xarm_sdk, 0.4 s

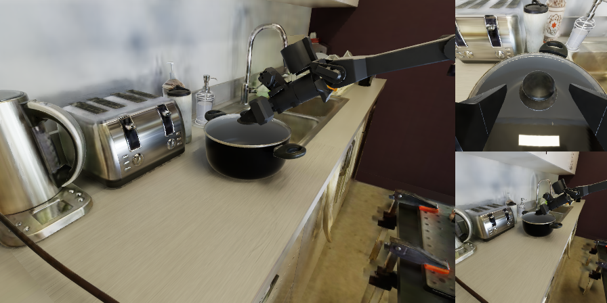R 599 22 154, 84 3 -54, 3 -100 -1, 86. Camera 281 609 376, 50 -74 -45, -83 -56 1
arm.set_servo_cartesian([599.1, 21.6, 154.4, -179.1, -57.2, 1.1])
arm.set_gripper_position(850)

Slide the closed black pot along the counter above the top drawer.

arm.set_servo_cartesian([527.1, 41.4, 162.0, -178.3, -44.5, -6.3])
arm.set_gripper_position(848)
